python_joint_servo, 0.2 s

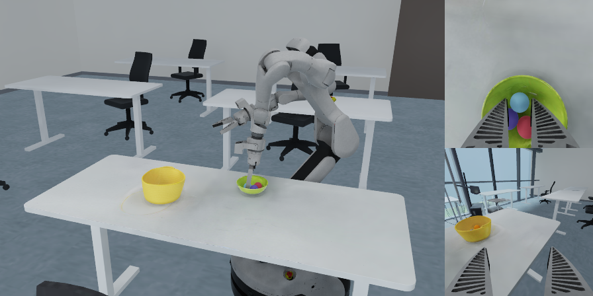R joints -128 4 7 -163 4 -17 6, 339 -261 217, 93 -1 -37, -2 -100 -1, 119. L joints -65 21 150 -136 -148 -2 42, 309 98 39, 14 -2 -99, -47 -88 -5, 46. Camera 1019 1689 859, -32 -88 -34, -94 34 0
right.servo_j([-2.226, 0.078, 0.126, -2.839, 0.078, -0.290, 0.098])
right.gripper.move(0.119)
left.servo_j([-1.138, 0.373, 2.625, -2.380, -2.575, -0.039, 0.729])
left.gripper.move(0.046)

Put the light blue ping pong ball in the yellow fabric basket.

left.servo_j([-1.124, 0.365, 2.626, -2.363, -2.570, -0.039, 0.725])
left.gripper.move(0.041)
